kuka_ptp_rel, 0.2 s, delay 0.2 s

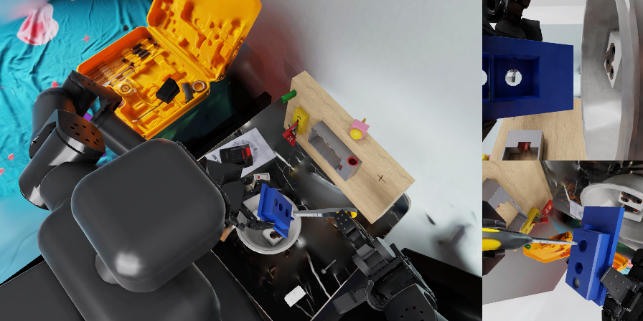R joints -32 -70 54 -106 72 -32 -31, 404 -135 204, 23 96 -18, -49 27 83, 22. L joints -29 60 -88 -128 -144 13 -25, 320 -8 161, 62 -78 -9, 78 62 1, 80. Camera 33 -205 1086, 30 34 -89, 75 -66 0

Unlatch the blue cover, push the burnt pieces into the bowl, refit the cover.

R: PTP_REL {A1 -2.09, A2 -0.40, A3 -0.20, A4 -0.29, A5 -5.35, A6 -3.59, A7 6.08}
R: GRIP(0.0)
L: PTP_REL {A1 0.28, A2 -0.30, A3 0.76, A4 0.50, A5 4.21, A6 1.51, A7 1.28}
L: GRIP(38.9)
